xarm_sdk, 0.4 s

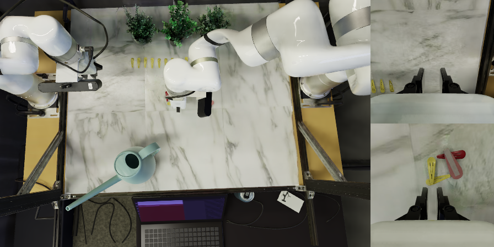R -58 3 50, 0 1 -100, 100 -8 0, 12. L 29 316 126, 0 0 -100, 1 100 0, 23. Camera -310 -8 967, 17 -1 -98, -4 -100 0
right.set_servo_cartesian([-58.1, 3.4, 50.3, -179.9, -0.3, 85.3])
right.set_gripper_position(111)
left.set_servo_cartesian([29.3, 316.0, 126.5, 179.8, 0.2, 179.6])
left.set_gripper_position(223)

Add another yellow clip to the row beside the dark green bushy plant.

right.set_servo_cartesian([-58.5, 2.2, 32.5, -180.0, -0.1, 85.4])
right.set_gripper_position(102)
left.set_servo_cartesian([29.4, 316.0, 126.5, 179.8, 0.1, 179.7])
left.set_gripper_position(226)
